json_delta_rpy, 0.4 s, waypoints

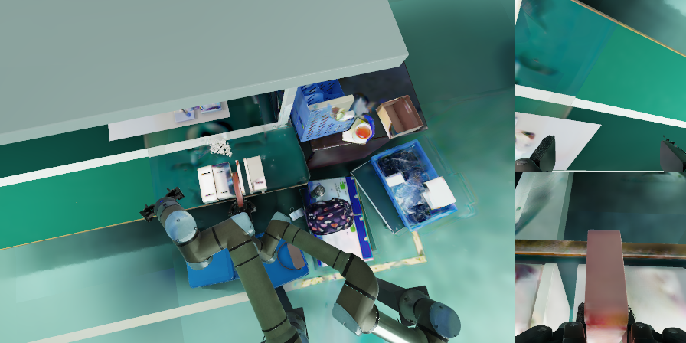R 627 441 84, 77 5 -64, -6 100 0, 30. L 637 719 420, 43 47 -77, -51 83 22, 88. Camera 461 381 1378, 22 -3 -97, -16 -99 0

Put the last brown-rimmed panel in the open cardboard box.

{"right": {"position": {"x": -5.9, "y": -6.9, "z": 110.0}, "rotation": {"roll": -0.2, "pitch": 0.2, "yaw": 0.0}, "grip": 0.00}, "left": {"position": {"x": -0.1, "y": 0.0, "z": 0.1}}}
